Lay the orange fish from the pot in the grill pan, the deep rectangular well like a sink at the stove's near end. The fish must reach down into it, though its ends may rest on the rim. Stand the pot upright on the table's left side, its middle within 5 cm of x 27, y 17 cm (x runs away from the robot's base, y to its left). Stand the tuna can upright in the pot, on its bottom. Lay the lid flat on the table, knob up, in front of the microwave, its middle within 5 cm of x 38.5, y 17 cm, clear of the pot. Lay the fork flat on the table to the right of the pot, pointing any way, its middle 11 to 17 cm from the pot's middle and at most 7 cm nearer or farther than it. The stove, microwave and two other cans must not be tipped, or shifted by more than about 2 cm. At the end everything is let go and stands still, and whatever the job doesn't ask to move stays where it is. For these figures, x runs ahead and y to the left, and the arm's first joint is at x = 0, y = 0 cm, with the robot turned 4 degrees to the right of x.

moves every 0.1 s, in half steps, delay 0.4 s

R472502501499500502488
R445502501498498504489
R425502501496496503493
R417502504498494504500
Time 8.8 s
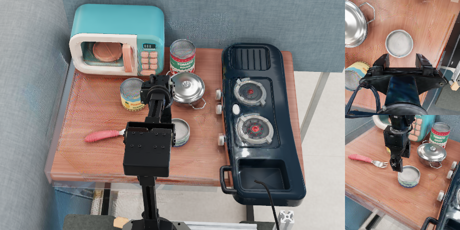C556 R505753416510599506514504401051

R422502502498492504500
R423504500496494503500
R420504498
R420506498496496503500
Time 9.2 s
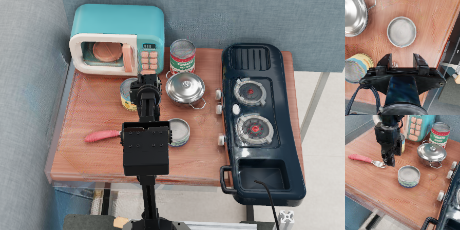C556 R496753416509599506513504401041

R428510498496494503500
R441514501496494503500
R451516499
R460514499
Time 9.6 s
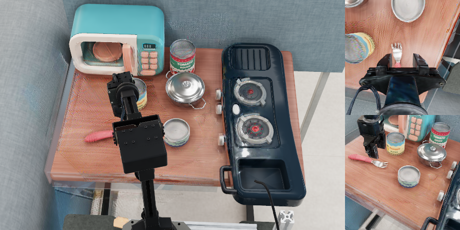C556 R482754417507600505514504401040

R473510499
R481510497498500504500
R485514499
R487516500
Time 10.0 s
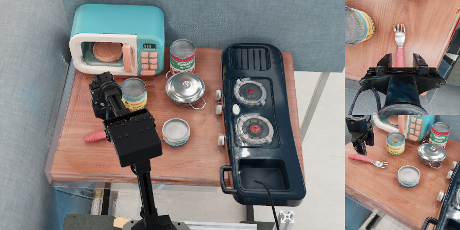C556 R473756418506600503517502401040

R488514501499498502500
R488514498
R488514501
R488512501
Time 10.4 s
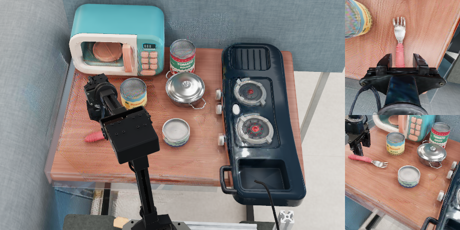C556 R470758417505600501517500401040

R492506498
R494502499
R494500499
R494500499
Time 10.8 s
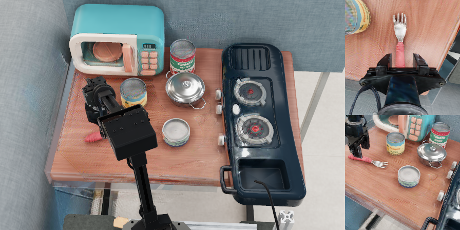C556 R469761417505600501518500402040

R496500500
hold
hold
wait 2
R496510503
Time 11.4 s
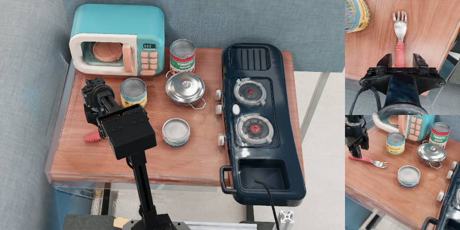C556 R468762417505600501518500402040

R492522507
R497540501
R502548492
R506540489
R506522489494500499460
R504508493496500498460
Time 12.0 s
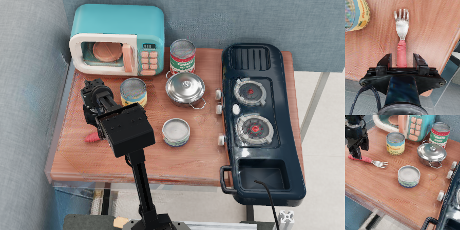C556 R467764419504600502518501402040

R503504495498500499475
R505502496498500499478
R505502496498500499478
R505502496498498499478
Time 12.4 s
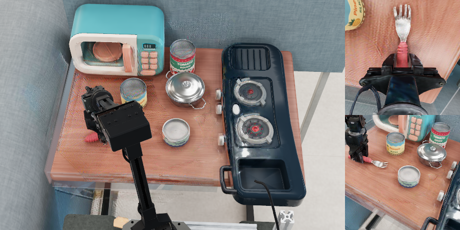C556 R467770418503600502517502402024

R503472499
R500440504
R498452508
R495472513508500502490
R499488506
R500490504
